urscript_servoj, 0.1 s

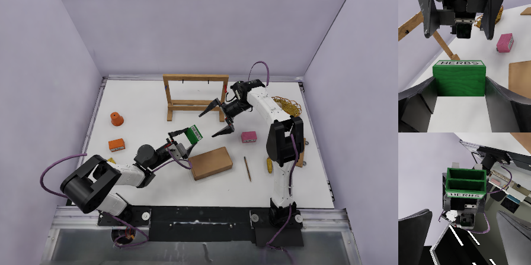R joints 18 123 108 -76 -59 52, 325 -30 211, -28 81 -51, -67 -55 -50, 88. L joints -38 85 16 78 20 25, 281 44 188, 55 -83 12, -71 -54 -46, 64. Camera -149 10 974, 50 0 -87, 1 -100 1
servoj([0.3141, 2.1479, 1.8924, -1.3235, -1.0311, 0.9026]) # right
rq_move(7) # right
servoj([-0.6581, 1.4868, 0.2809, 1.3532, 0.3452, 0.4340]) # left
rq_move(76) # left

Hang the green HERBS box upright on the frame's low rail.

servoj([0.3162, 2.1346, 1.8854, -1.3483, -1.0488, 0.9069]) # right
rq_move(4) # right
servoj([-0.6665, 1.4977, 0.2840, 1.4138, 0.3471, 0.4444]) # left
rq_move(114) # left
